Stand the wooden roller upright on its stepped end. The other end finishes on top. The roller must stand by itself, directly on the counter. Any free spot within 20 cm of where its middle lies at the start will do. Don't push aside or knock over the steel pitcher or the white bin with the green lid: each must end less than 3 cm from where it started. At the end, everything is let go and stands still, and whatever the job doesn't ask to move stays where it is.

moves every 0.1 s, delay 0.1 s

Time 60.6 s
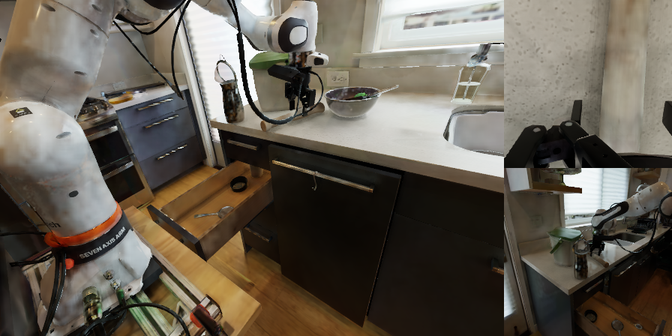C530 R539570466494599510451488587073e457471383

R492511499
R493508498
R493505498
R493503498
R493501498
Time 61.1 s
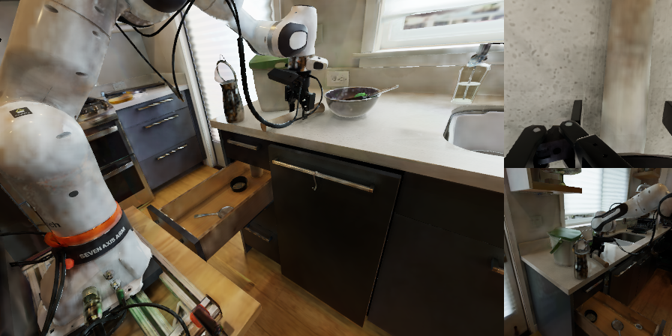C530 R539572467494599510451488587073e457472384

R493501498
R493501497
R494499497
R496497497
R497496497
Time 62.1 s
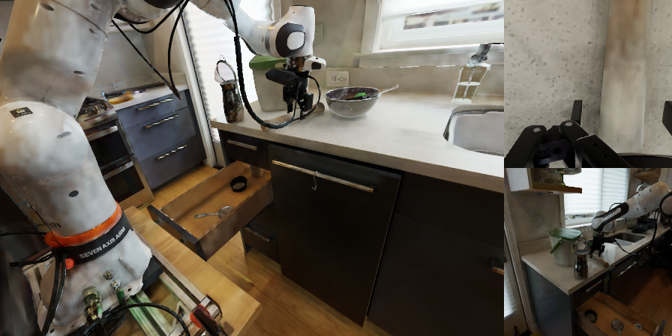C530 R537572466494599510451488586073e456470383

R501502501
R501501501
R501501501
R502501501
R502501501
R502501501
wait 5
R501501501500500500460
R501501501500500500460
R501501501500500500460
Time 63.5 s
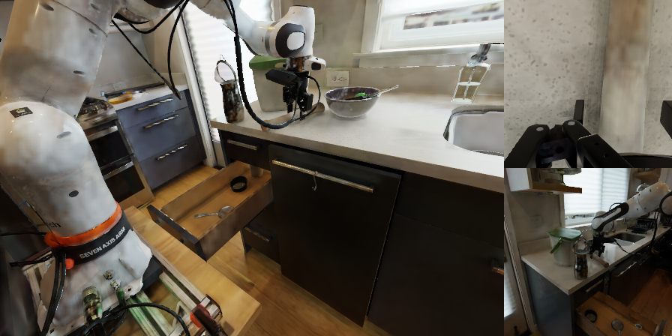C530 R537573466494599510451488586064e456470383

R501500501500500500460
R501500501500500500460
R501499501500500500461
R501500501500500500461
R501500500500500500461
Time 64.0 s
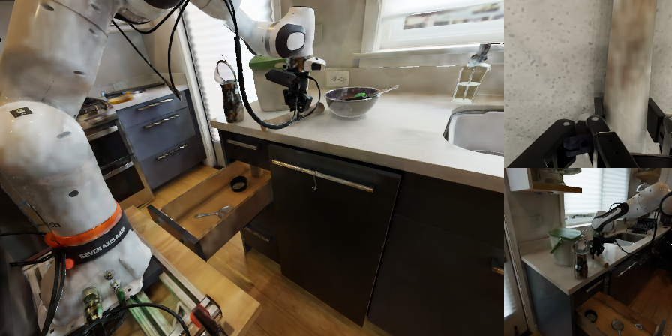C530 R537573466494599510451488586039e456470383

R501500500
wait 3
R497493501500499500490
R494487502500497500490
R488475505502497493490
R482464506504497486490
R479454503505500479490
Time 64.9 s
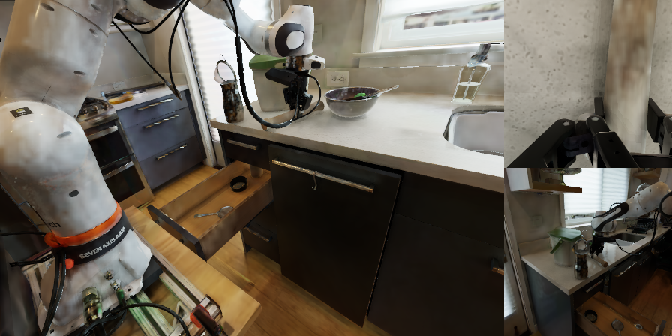C530 R538571469497599512449488585039e454469383

R475448495506503476490
R476448486506506475490
R479450479507508476490
R484458474507509476490
R488464472508510476490
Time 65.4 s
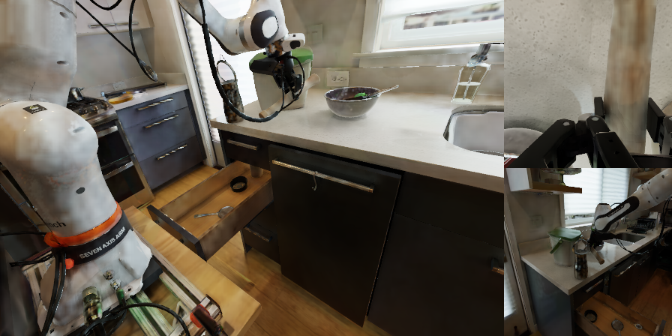C530 R536554473528594520449497586039e442457378

R491470472509510477490
R492473474510510478490
R493475475510510478490
R495476476510510478490
R496477478511510479490
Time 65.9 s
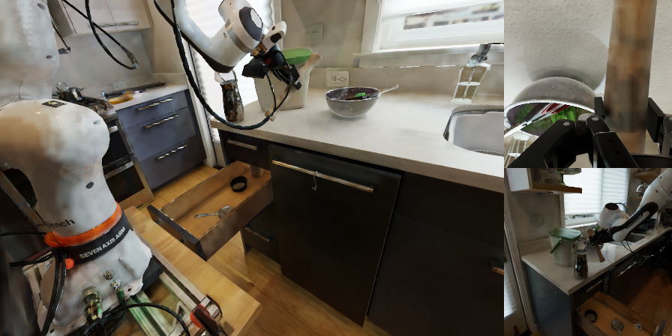C530 R539543466560577522460506591039e433450372

R498477479511510479490
R499478481511509479490
R501479481511510478490
R501482481510511478490
R500484483510510478490
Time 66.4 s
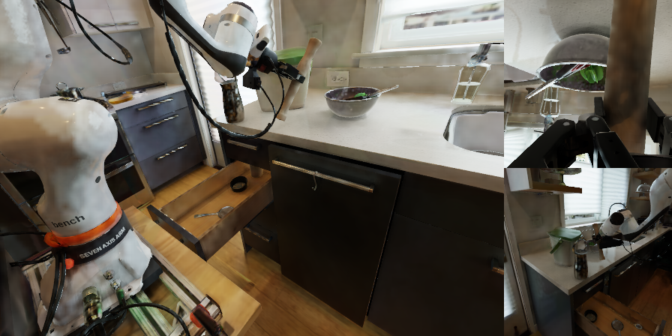C530 R543536460585550519474506596039e427448371

R496488487508507484490
R496492488507507483490
R497494487507508481490
R496497487508508477490
R494501490508508475490
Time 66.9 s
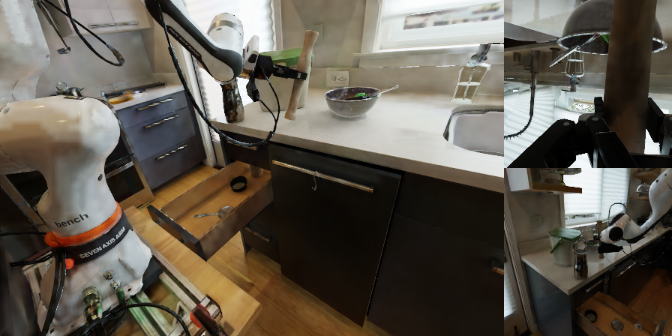C530 R544533456595529513485504599039e424449373

R492503494507506478490
R492504497506504480490
R494501499504501486490
R496498499503500492490
R497495499502499496490
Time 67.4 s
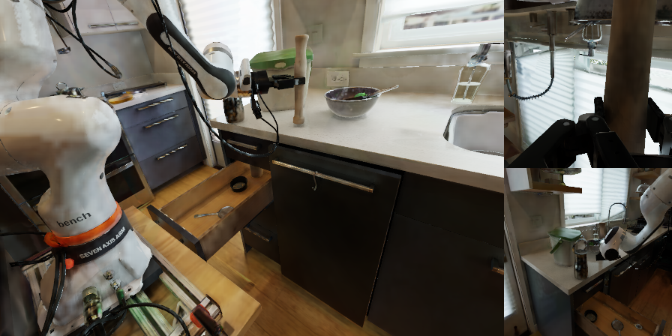C530 R543535454600506506494501600039e421453382

R497492499502499497490
R497491500502499498490
R497492500502498498490
R496493500
R496495499
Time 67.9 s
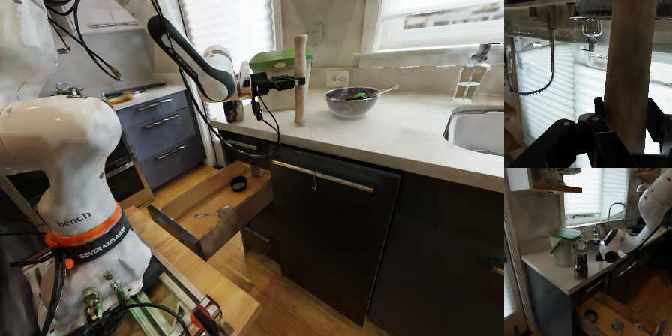C530 R543535454600503506494500600039e420454383

R496497497
R497499496
R497501496
R498501496
R499501498
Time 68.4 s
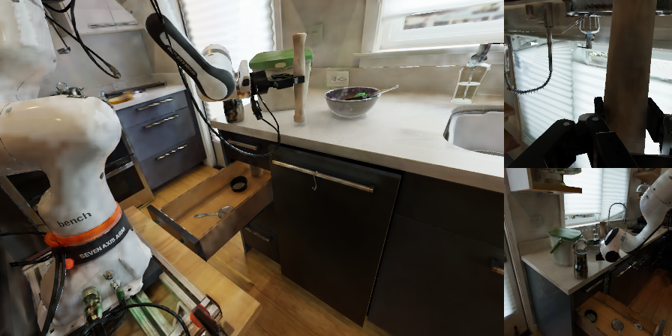C530 R542534454600502507493499600039e420453382

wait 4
R501503501
R501506501
R501506501
R501508502
R501511502
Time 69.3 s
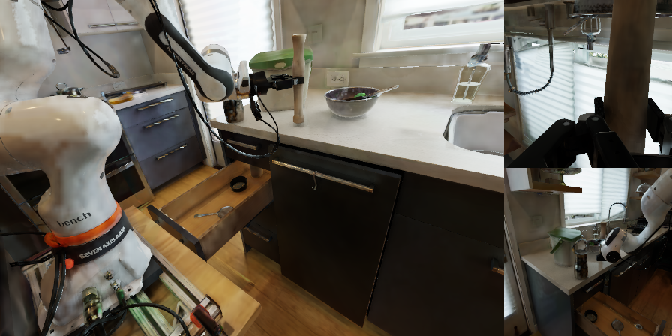C530 R542534454600503507493499600039e420453381

R501510503
R501512503
R502513503
R502511503
R503512503
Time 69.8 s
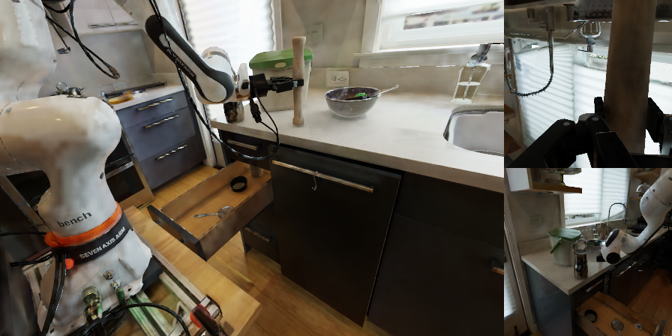C530 R541536453600503507493499600039e420453382

R503513503
R503513503e507507508
R503516503e508508509
R503519503
R500500500500500500490
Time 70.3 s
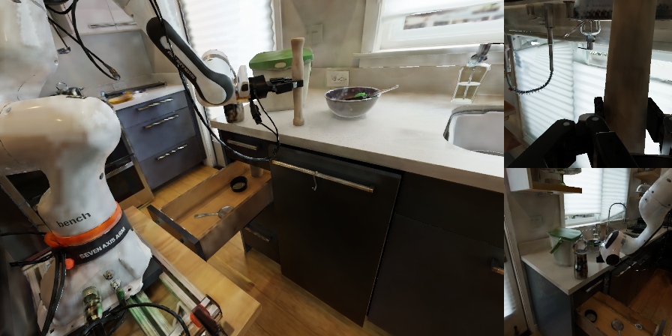C530 R541537454600500507493499600039e421454383

hold
hold
hold
hold
R501502499
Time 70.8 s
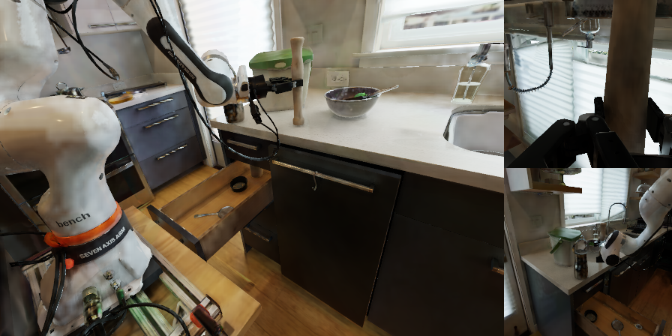C530 R541536454600500507493498600039e421454383

R501501499
hold
hold
hold
hold
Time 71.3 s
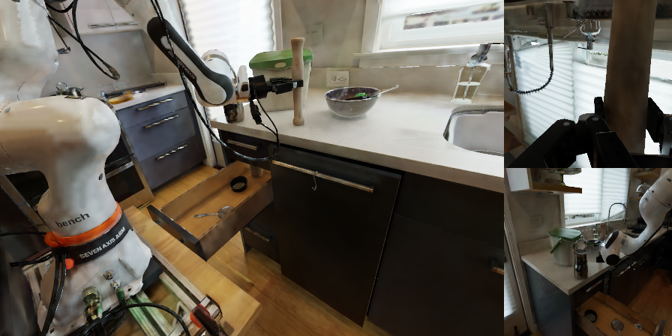C530 R541537454600501507493498600039e421454382

hold
R500500500499500499533
R500500500500500499533
R498500500500500499533
R497502500500500500525
R486499499500500500515
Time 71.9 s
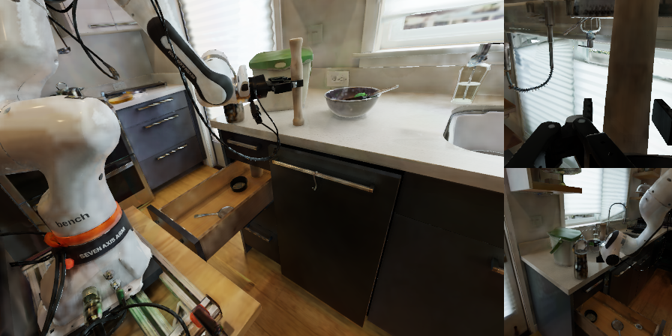C530 R541536454600500507493499600061e421453382

R475496498500500501505
R463486497
R455478495
R456471493
R459469490500502503500
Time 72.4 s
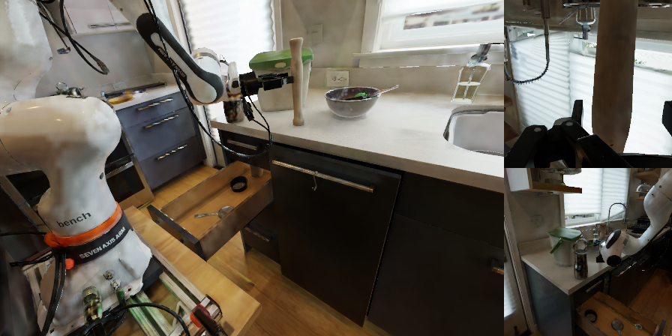C530 R532531455600498509491499600072e420450377

R472479489500502503500
R483491489500502503500
R492502489500502503500
R496507492500503503500
R497508495500502502500
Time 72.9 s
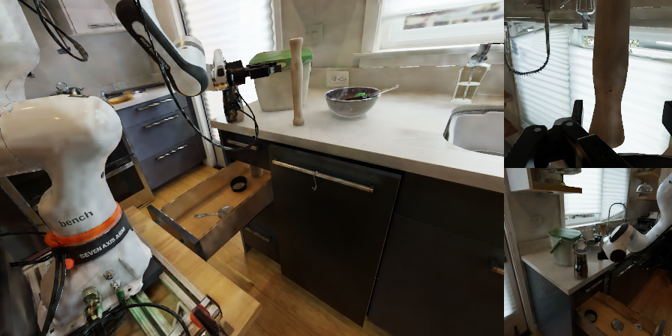C530 R524522454600499509491499600072e419445366

R498507496500502502500
R498506498
R499504499
hold
hold
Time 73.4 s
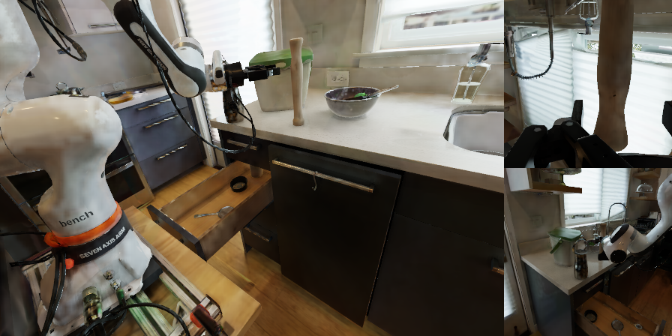C530 R523524453600501508492499600072e419445366

hold
hold
hold
hold
hold
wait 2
